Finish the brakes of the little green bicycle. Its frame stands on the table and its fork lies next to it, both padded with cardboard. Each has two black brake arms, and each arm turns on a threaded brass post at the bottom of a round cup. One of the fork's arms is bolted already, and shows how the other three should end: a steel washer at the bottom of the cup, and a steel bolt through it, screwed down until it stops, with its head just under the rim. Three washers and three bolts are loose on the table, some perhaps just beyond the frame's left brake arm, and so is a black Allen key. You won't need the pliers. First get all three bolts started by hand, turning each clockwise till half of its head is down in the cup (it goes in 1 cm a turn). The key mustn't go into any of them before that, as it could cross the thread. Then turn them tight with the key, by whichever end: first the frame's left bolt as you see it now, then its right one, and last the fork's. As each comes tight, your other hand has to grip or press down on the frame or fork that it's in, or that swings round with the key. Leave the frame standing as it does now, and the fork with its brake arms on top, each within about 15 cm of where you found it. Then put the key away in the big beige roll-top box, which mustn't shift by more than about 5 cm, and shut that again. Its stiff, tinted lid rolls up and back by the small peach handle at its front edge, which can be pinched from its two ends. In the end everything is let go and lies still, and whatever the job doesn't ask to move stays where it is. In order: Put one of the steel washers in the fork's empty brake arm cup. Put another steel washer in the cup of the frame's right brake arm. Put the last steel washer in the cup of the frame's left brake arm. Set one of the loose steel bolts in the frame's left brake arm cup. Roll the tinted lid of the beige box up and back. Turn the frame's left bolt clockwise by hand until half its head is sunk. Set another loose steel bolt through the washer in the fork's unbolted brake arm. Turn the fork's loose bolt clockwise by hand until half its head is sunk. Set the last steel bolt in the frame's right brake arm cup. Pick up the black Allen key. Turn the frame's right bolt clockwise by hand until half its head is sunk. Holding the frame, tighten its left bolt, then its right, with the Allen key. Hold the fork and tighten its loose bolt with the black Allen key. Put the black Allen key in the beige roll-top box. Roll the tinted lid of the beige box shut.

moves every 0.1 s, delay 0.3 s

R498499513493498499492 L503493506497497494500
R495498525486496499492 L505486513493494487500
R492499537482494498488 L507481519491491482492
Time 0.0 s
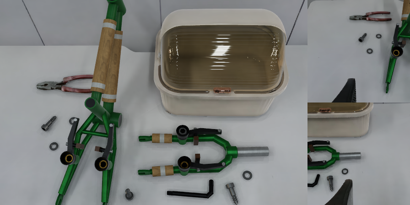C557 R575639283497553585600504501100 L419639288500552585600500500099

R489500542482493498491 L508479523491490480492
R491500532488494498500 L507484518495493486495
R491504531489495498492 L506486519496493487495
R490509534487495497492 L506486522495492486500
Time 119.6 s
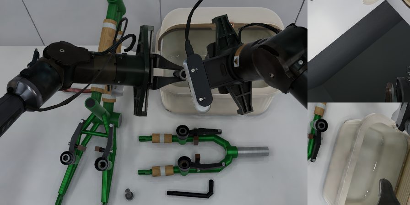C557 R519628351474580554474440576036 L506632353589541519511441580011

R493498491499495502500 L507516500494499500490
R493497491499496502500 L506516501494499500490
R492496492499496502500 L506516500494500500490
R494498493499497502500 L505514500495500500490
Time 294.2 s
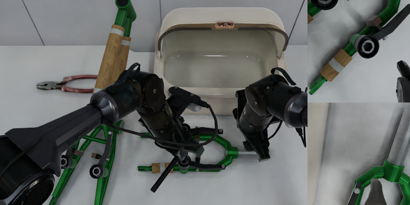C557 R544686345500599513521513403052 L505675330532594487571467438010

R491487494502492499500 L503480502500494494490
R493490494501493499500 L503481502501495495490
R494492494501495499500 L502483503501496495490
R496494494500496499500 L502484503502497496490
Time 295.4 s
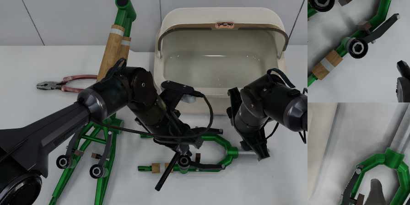C557 R540681343500599517531516406052 L505669330540591488573461444010

R491488497503493499495 L500492501497495495490
R482476495507485499495 L500485501494489490490
R485479496506487499500 L500488500495491492490
R485476496508485498500 L500486501494489491490
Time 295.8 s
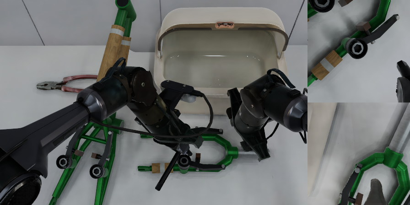C557 R540681343500599517532516407051 L505669330541591488573460445010

R484473494509483498500 L499484501493487489490
R480467491511480497500 L498480502492484487490
R478464489512479497500 L497478504491483486490
R479464488512479497495 L497477506491482486490
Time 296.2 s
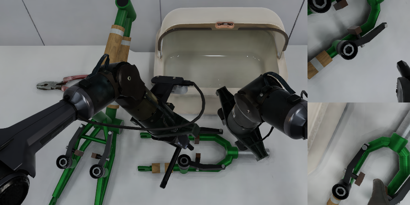C557 R534673341497597524547522414047 L505664331551585489575449457010

R481464487513479497495 L496477507491482485490
R482463485513479497500 L494477508492482485490
R482463484513479497500 L493477509492482486490
R483462484514479498500 L492477510493483486490
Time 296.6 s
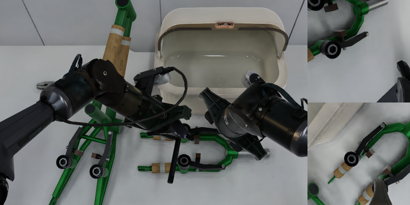C557 R526661337492593535566531431044 L504656333566575493572435477010

R484462483514479498500 L491477511492482486490
R486463482514479498495 L489477512492482486490
R487463481515480498495 L488478512493482486490
R492475487511486498500 L491485508495488490490
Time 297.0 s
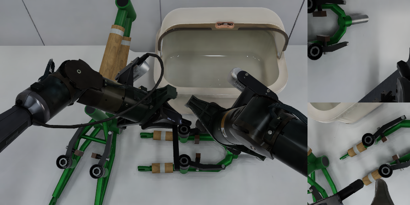C557 R520649331484588545580538454043 L502648337577563503563423498010

R493474487511487498500 L490486508495488490490
R493471485512485498500 L487485509494487489490
R495477488510488499500 L490489507495490492490
R495474486511487499500 L488487509495488491490
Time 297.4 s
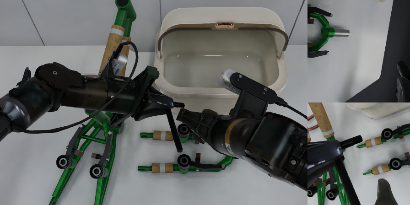C557 R516638324475581553588542477038 L498640341584552515551415515010

R495471483513485499500 L485485510495486489490
R496476487510488499500 L488489507496489491490
R497473486512488500495 L493494504498494495490
R498471483513486500495 L498499500
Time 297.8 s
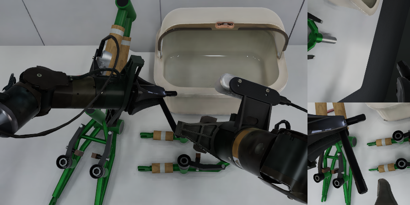C557 R514629319468576557591542495038 L494636345586545525539411526010

R498476487511489500500 L500502498
R494482494511489500500 L501502498
R489488499512488500500 L501502498
R485497507510491501500 L501502498
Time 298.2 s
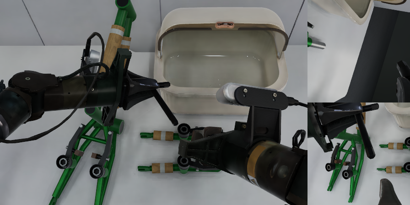C557 R513621312459568560590542514034 L492633347586540531531410531010

R483503512507494501500 L501502498
R484507515504498502500
R486509516
R488509514
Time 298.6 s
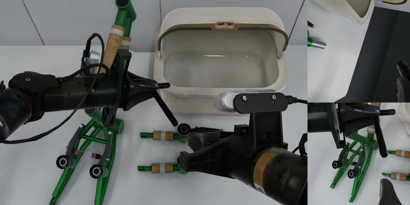C557 R510618312452563561588539527034 L492633347586540531531410531010

R489507512
R490506511
R491505511
R491506511
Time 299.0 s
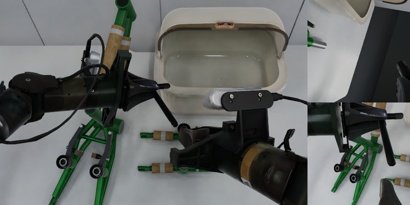C557 R507621315451562562587539529034 L492634346586540531531410531010

R492506511
R493504509
R494502507
R495501506
